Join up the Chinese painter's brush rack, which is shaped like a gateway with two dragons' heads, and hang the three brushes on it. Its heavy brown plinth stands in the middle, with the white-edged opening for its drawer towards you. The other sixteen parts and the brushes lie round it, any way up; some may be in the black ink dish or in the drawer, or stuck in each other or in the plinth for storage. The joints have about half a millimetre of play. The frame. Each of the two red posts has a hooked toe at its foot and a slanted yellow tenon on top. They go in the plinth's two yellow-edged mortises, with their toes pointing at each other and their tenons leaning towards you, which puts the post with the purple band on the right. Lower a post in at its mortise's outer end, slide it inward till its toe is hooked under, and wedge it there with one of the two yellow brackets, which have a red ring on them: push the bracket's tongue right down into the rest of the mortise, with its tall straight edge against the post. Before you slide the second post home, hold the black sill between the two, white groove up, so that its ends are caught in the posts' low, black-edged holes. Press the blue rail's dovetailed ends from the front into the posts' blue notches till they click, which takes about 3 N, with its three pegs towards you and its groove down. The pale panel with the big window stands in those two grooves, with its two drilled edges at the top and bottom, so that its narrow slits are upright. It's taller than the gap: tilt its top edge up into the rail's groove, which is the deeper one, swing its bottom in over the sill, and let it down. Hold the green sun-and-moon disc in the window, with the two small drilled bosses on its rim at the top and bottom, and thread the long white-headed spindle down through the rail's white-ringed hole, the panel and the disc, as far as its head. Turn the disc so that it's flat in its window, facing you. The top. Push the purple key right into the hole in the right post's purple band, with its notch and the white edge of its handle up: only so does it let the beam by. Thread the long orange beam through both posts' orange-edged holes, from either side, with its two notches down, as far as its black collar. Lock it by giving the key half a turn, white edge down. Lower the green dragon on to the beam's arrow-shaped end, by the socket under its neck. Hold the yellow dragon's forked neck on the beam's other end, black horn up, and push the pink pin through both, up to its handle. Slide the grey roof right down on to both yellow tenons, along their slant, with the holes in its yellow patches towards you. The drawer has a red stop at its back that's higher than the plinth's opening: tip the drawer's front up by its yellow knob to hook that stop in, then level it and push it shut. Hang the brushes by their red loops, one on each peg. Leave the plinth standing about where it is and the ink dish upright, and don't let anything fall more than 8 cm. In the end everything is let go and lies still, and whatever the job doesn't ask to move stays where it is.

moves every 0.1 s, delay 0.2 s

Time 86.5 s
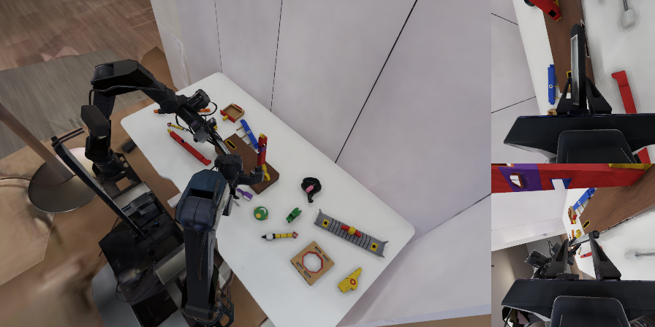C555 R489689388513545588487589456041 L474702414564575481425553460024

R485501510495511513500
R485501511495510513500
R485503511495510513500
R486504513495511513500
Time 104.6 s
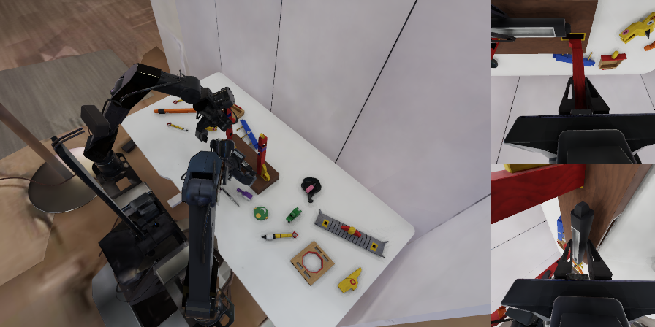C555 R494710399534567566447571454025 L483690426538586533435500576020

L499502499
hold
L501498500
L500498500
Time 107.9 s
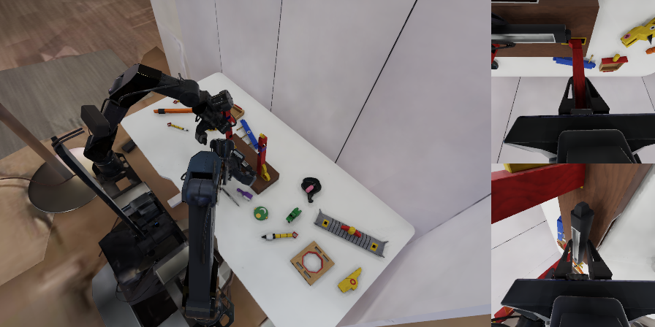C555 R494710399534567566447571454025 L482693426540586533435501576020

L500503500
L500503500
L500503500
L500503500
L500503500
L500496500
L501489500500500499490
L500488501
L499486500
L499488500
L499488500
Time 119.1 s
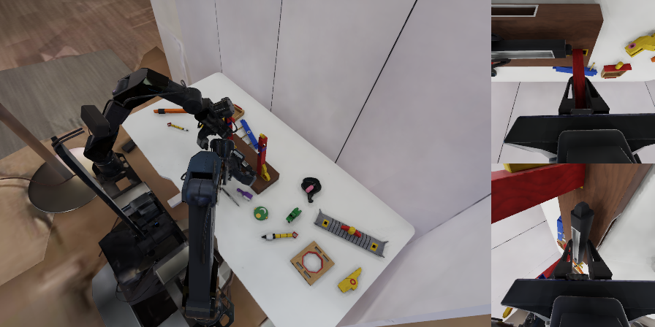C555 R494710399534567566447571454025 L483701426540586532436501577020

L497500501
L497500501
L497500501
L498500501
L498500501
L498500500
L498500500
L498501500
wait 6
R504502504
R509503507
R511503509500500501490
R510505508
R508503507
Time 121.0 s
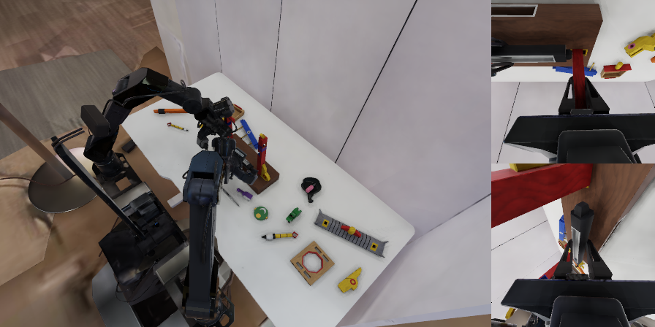C555 R496710401533567566447571454025 L483701426540586532436502577020

R505502505
R505502504
R505502505
R506503505
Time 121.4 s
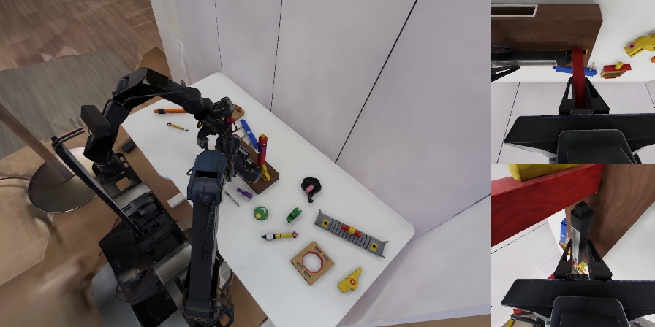C555 R498710403533567566447571454025 L483701426540586532436502577020

R506502506500500501490
R504502504
R503501502
hold
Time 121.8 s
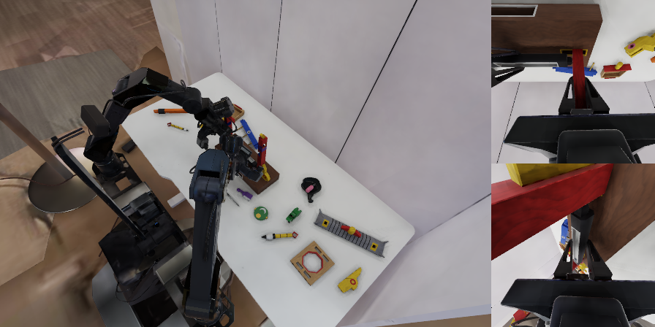C555 R500711405533568566446571454025 L483701426540586532436502577020

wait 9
R500501500
hold
hold
hold
hold
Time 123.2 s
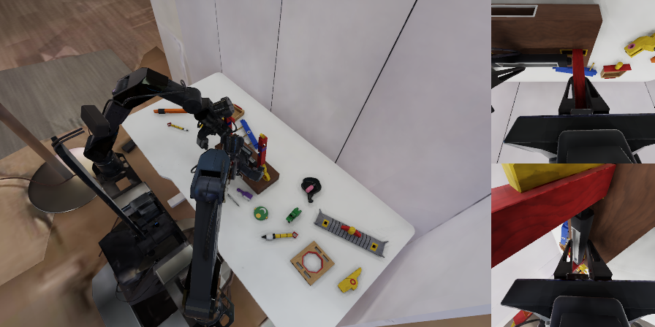C555 R501711405532568566446571454025 L482701426540586532436501577020

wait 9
R501500499
hold
R502499497
R503498496
R504499495
R504497496
R504498495
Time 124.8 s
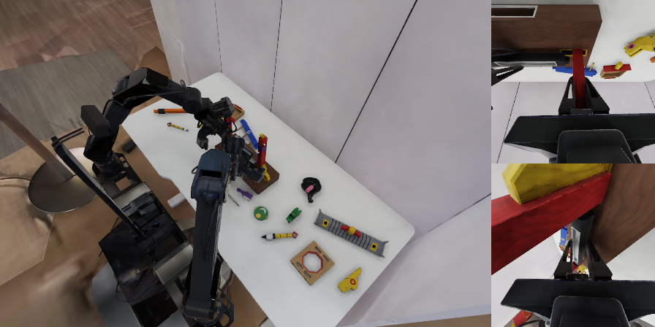C555 R502712404532568565446570453025 L482701426540586532436501577020

R504499495
R503499496
R501499498
hold
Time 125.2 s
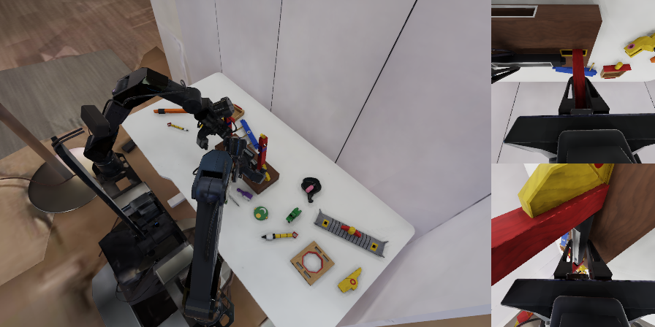C555 R503712403532568566446570454025 L482701426540586532436501577020

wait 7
R501500500501501499490
R500500500
hold
R499500500500500499490
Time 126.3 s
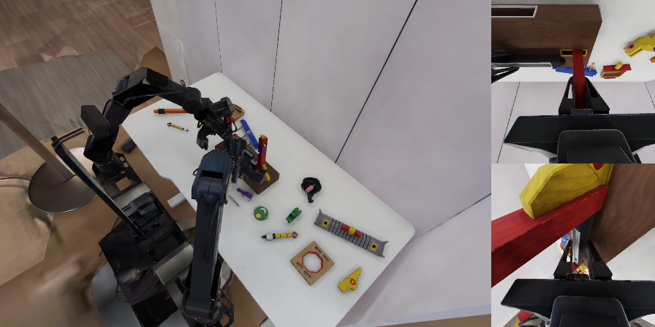C555 R503711403532567566446571454025 L482701426540586532436501577020

hold
hold
hold
hold
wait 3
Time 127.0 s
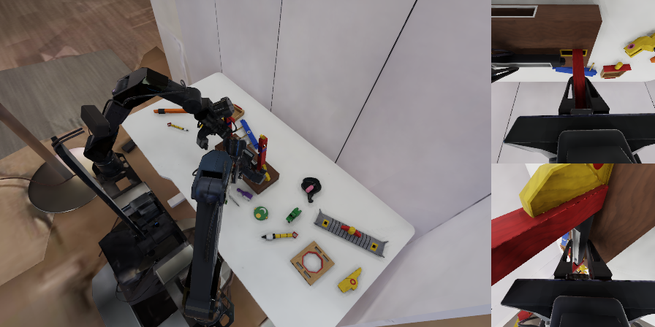C555 R502711403533567566447571454025 L482701426540586532436501577020

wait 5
L502499498500499500490
L504498496501498499490
L506498495500500499490
L508498492499502498490
L507498494499502498490
L508498493499500497490
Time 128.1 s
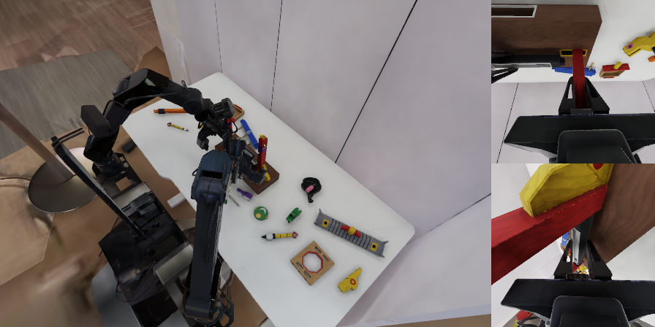C555 R502711403533567566447571454025 L483701426538586533435499576020

L510498491498499497490
L511498489498501497490
L513498486498503497490
L513498487498503497490
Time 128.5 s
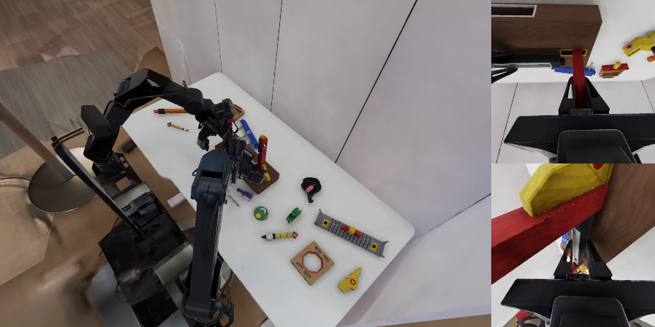C555 R502711403533567566447571454024 L483701426537586534434499575020

L513499486497502496490
L513499487497500495490
L512499488498501496490
L512499488498502496490
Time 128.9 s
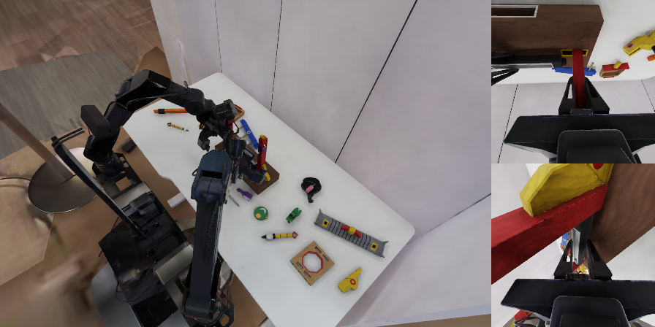C555 R502711403533567566447571454024 L483701425537586535434498575020

L512499488497502496490
L511499489497502496490
L511499489497502496490
L511499488497502496490
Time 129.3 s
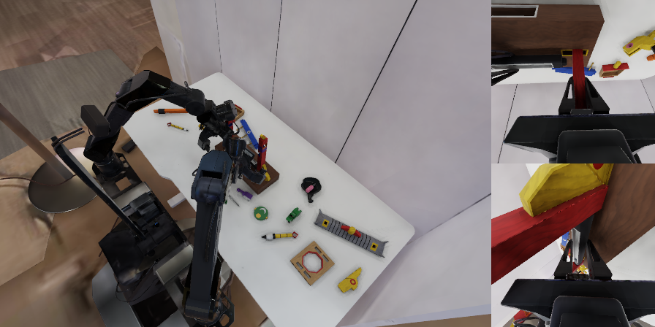C555 R502711403533567566447571454025 L483701425536586535434497575020

L511499489497502496490
L511499489497502496490
L511499489497502496490
L511499489497502496490
L511499489497502496490
L511499489497502496490
L511499489497502496490
L511499489497502496490
L511499489497502496490
L511499489497502496490
L510499489497502496490
L510499489497502496490
L510499490498502496490
L505499497
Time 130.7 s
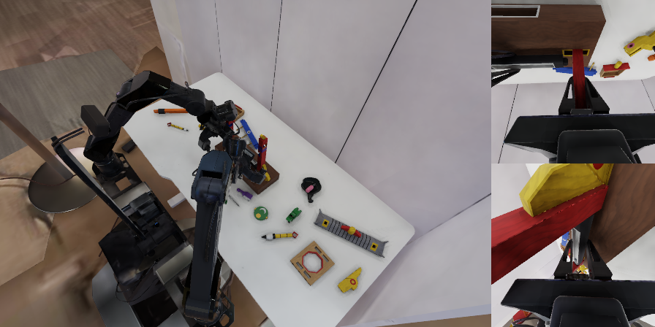C555 R502711403533567566447571454025 L485701423538586533435499576020

L504499498
L504499498
L501499500497500498490
L499499502496501497490
L501499500496502497490
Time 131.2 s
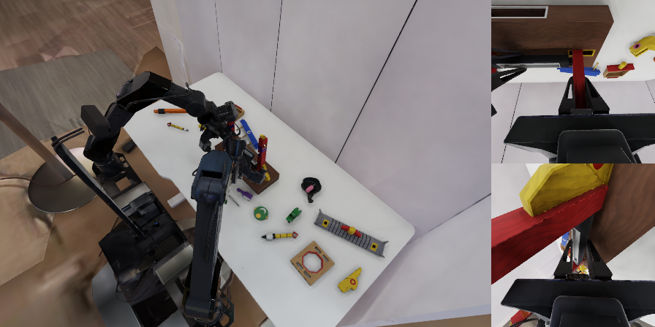C555 R502711403533567566447571454025 L485701423539586533435500576020

L503499497497503498490
L505499495498501498490
L506499493497499498490
L508500491498501498490
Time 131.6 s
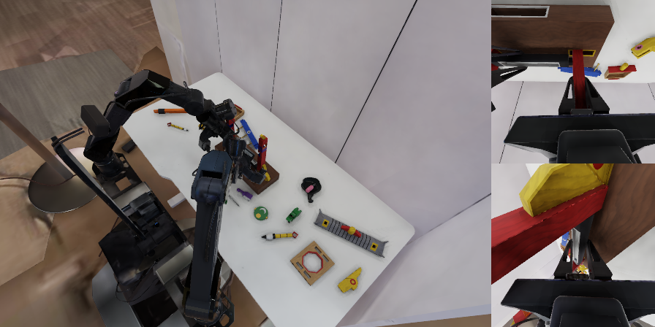C555 R503711403533567566447571455025 L485701423541586530436503577020

L510500489498504498490
L509500489498502498490
L508500489498500498490
L508500490499501498490
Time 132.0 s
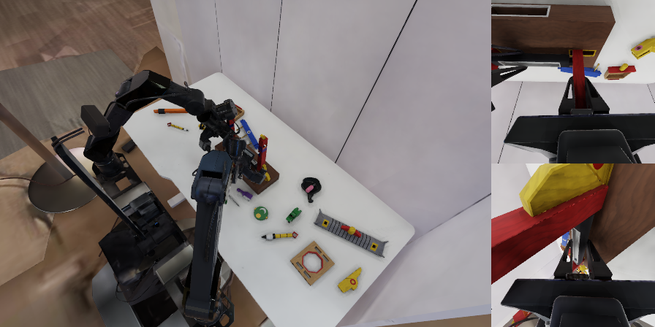C555 R503711403533567566446571455025 L485701423540587530435503576020

L508500490499503498490
L508500490498504498490
L508501490498503498490
L508500491498503497490
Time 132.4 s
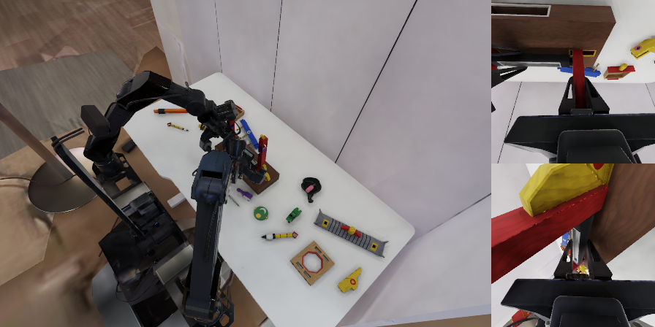C555 R503711403533567566447571455025 L485701423539587531435502576020

L507500491498502497490
L507500491498502497490
L508500491498502497490
L508500491498502497490
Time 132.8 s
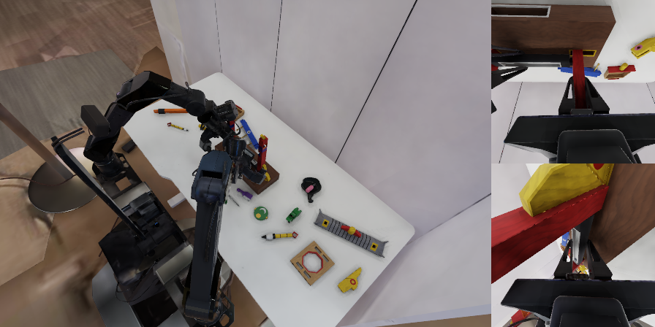C555 R503711403533567566447571455025 L485701423539587531435502576020

L507500491498502498490
L507500491498502498490
L508500491498502497490
L508500491498502497490
L507500491498502497490
L507500491498502497490
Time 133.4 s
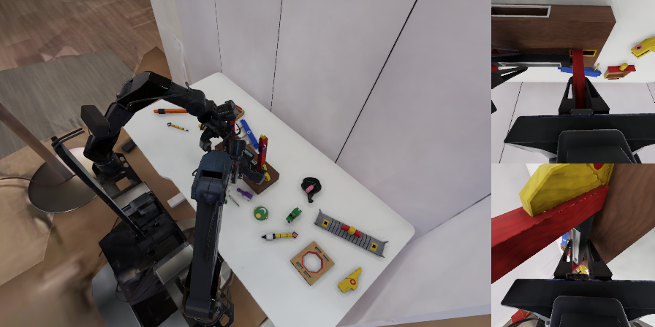C555 R503711403533567566447571455025 L485701423539587531435502576020

L507500491498502497490
L507500491498502497490
L507500491498502498490
L507500491498502498490
L508500491498502497490
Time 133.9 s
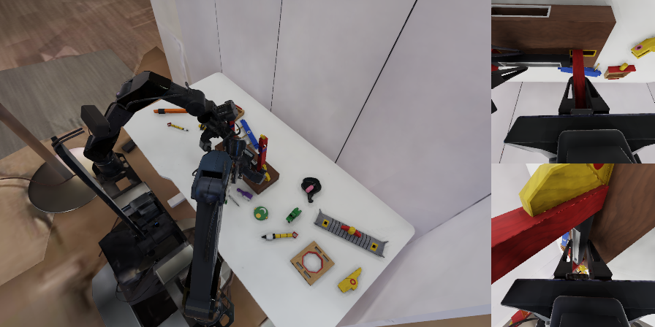C555 R503711403533567566447571455025 L485701423539587531435502576020

L508500491498502497490
L507500491498502497490
L505500494498500498490
L503500496499499499490
L502500498499497499490
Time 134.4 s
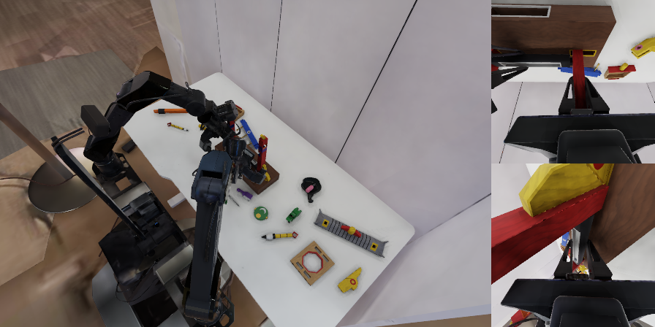C555 R503711403533567566447571455025 L485701423539587531435502576020

L501500498
L502500499498501498490
L502499499498503498490
L503499498497501497490
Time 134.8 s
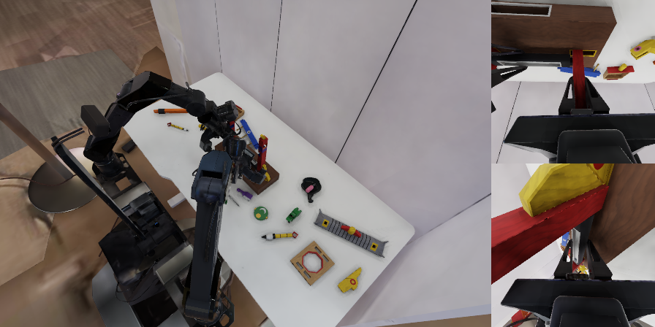C555 R503711403533567566447571455025 L485701423539587531434503575020

L503499498497497497490
L503500498498499498490
L503500498498503498490
L503500497498501498490
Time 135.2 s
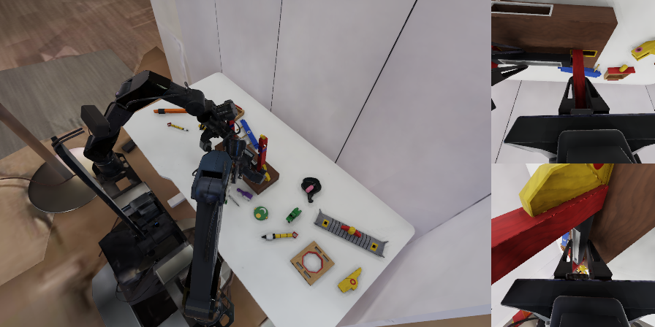C555 R503711403533567566447571455025 L485701423540587530434505575020

L503501497498498499490
L504501497499498499490
L504501497500501500490
L503501497
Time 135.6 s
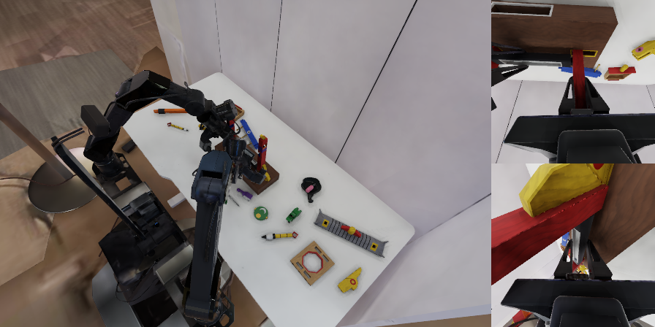C555 R503711403533567566447571455025 L485701423540587530434505575020

L503501497
L503501497
L503501497
L503501497
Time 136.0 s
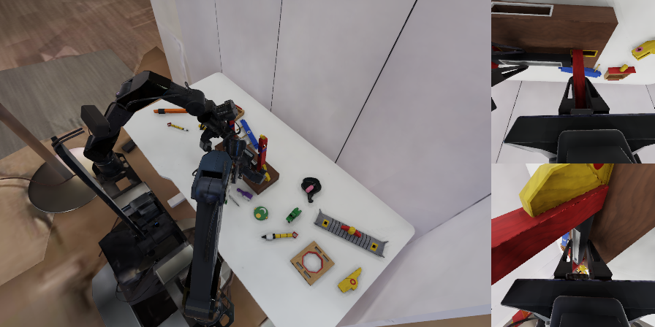C555 R503711403533567566447571455025 L486701422540587530434504575020

L503501497
L503501497
L503501497
L503501497
L503501497
L503501497
L503501497
L503501497
L503501497
L503501497
L503501497
L503501497
L503501497
L502500499
L500500500500500500490
L500500500500500500515
L501500500500500500515
L501500501500500500513
L505490508502498496500
L506484510502498495500
L506484510503498495500
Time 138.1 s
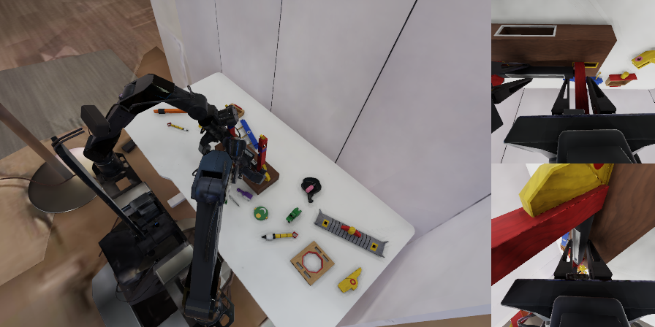C555 R503711403533567566447571454025 L484706419536590527436503576033

L504487508502498496500
L503492505501499497500
L502496504
L501498502
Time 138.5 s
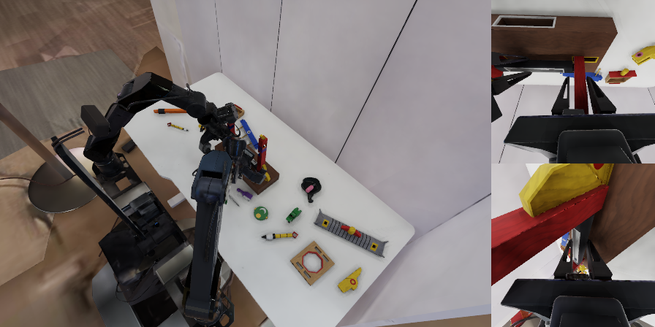C555 R503711403533567566447571454025 L485703421539588528435504576033

hold
R500501500500500500514
R500500500500500500512
R500501500500500500510
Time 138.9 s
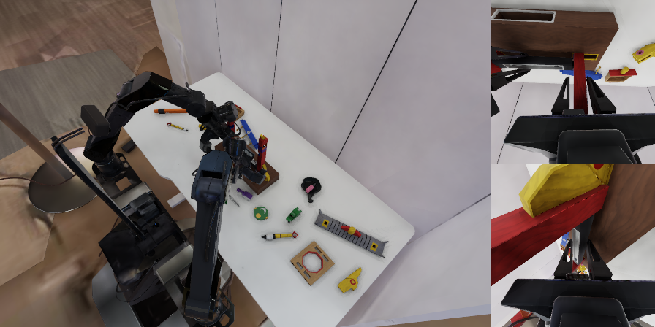C555 R503711403533567566447571454025 L485702421539588528435505576033

R500503500
R500504500
R500502500
hold
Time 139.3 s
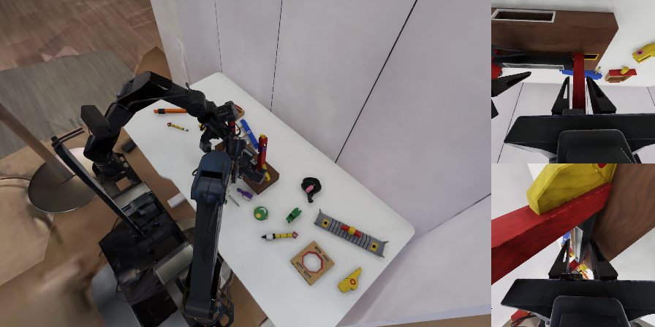C555 R503711403533567567447572455035 L485702421539588528435505575033

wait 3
R495491490 L495487496
R489480480 L489474492
R490473471499499498522 L493476493
R492472469499498497522 L499488495
R496483476498498497513
R502489474497498496500 L498504500
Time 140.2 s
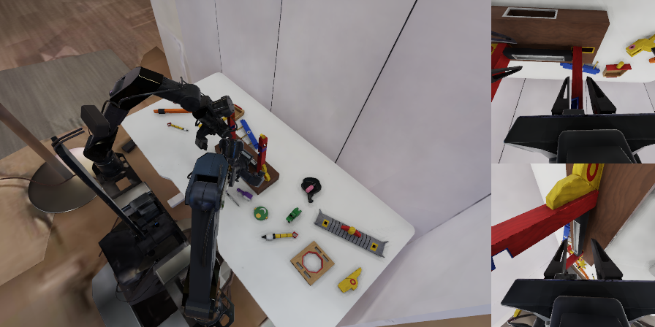C555 R500704393534567566448572453055 L483694420541587529435506576033

R508491469496497494500 L498504500
R511492464495497494500 L499504500
R515491464496497493500 L499503500
R517494464495496492500 L499503500
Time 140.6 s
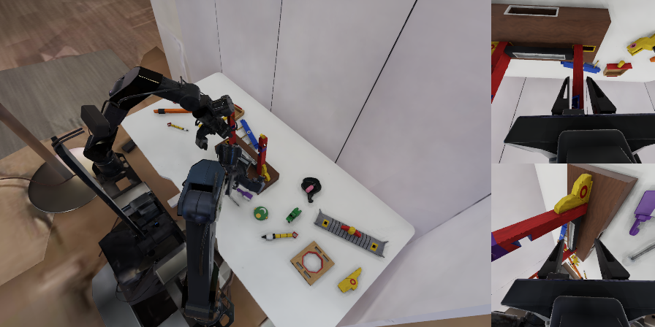C555 R501701382536569563456572446056 L483694420540587529435506576033

R517497463494496492500
R519499464494496492500
R519500464494496492500
R520501464493496492500
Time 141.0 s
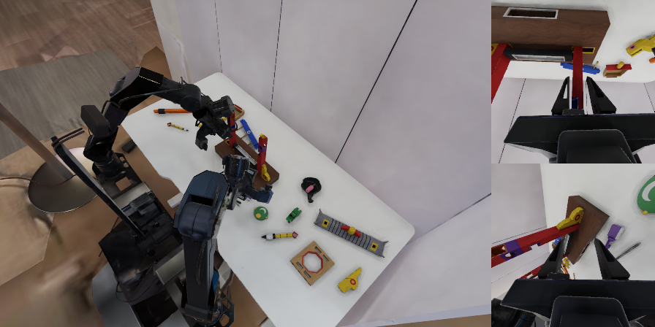C555 R508699369539569560470572437056 L483695420540587529435505575033

R513500477496498495500
R514500478497499495500
R517502473495496493500
R522503465493496492500
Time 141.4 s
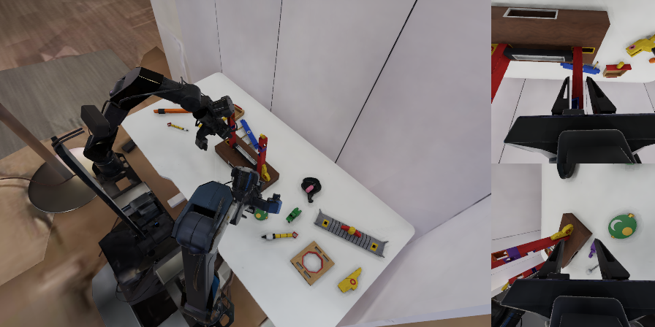C555 R513700359543570558480569431056 L483695420540587529435505575033

R515501478496499495500
R515502478497499495500
R518503474495496492500
R523505465493497491500
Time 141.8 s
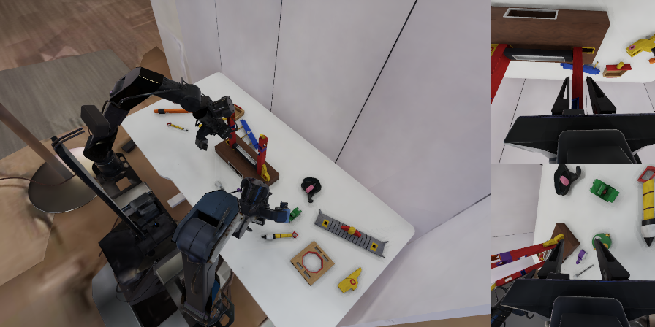C555 R520701350546570555491565425056 L483695420540587529435505575033

R514503478496499495500
R515504478496499495500
R518505474494496493500
R523508466493497492500
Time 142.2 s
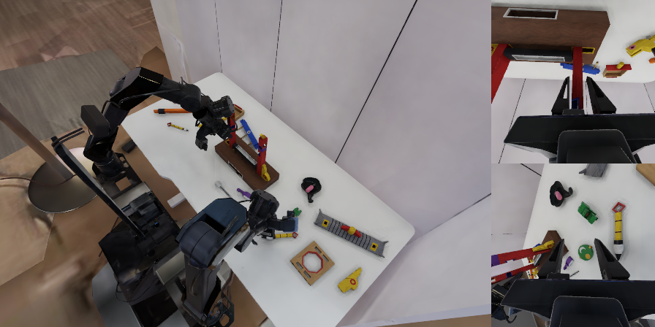C555 R526703341550569553502560420056 L483695420540587529435505575033

R515506478496499496500
R515507478496499496500
R519507474494496493500
R524509466493497492500
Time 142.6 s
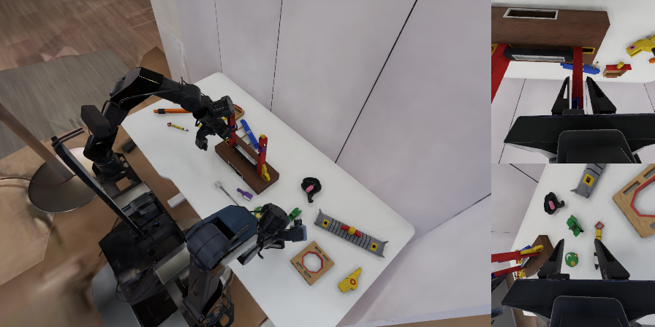C555 R533704332553567551513554416056 L483695420540587529435505575033

R515507477496500496500
R515507478496500495500
R519507475494496492500
R524510467493497492500
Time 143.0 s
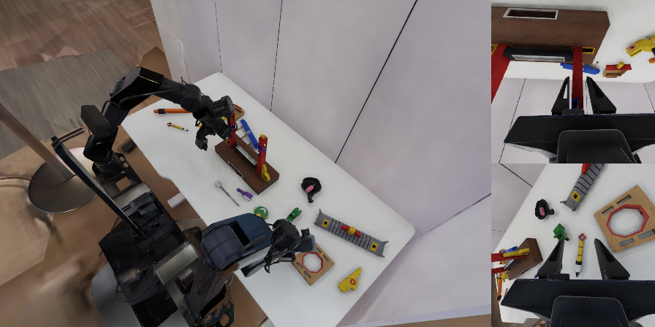C555 R540706323557565549522545414056 L483695420540587529435505575033

R515508478496500496500
R516507479496499496500
R520507477494496493500
R527509468493498491500
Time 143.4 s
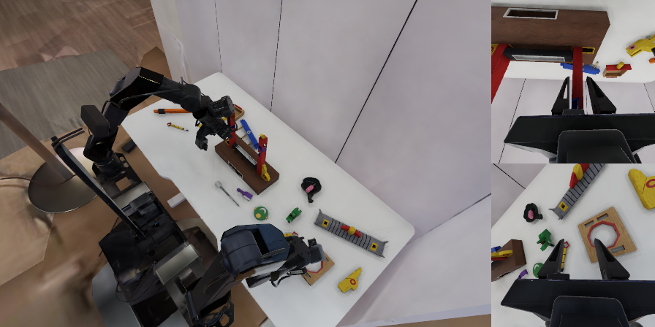C555 R547709315560564548531536412056 L483695420540587529435505575033

R518506479496499495500
R517507480496499495500
R522507477494496492500
R527511470493496491500
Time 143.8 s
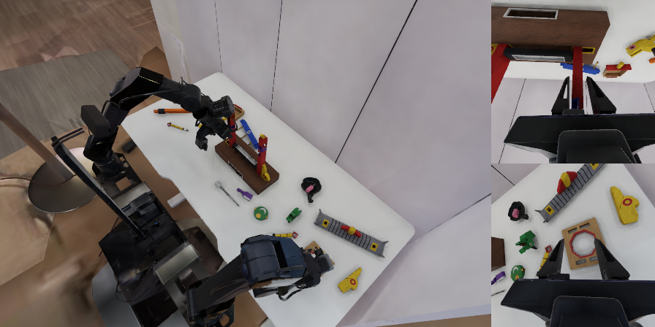C555 R554712306564561546539526412056 L483695420540587529435505575033

R518508479496499495500
R518507480497499495500
R520507480495497494500
R522508477495498493500
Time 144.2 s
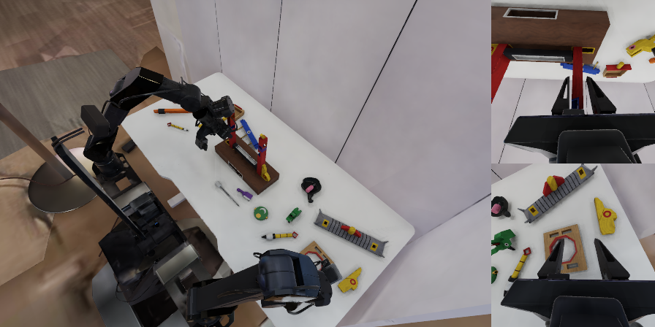C555 R562715298567558546546515413056 L483695420540587529435505575033

R518508482496498495500
R512505488498499497500
R510504492498499497500
R509505493498499498500
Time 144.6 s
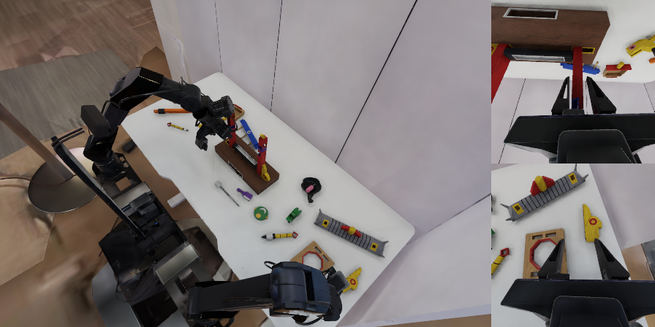C555 R569717291570556545550507413056 L483695420540587529435505575033

R510505493499499498500
R509503494499499498500
R507503495
R507503495499500498500
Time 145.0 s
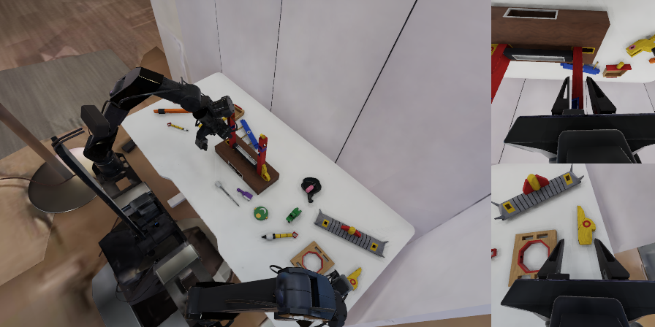C555 R572719289571554545552503414056 L483695420540587529435505575033

R507503495498499498500
R506504495
R505501497
R502500498
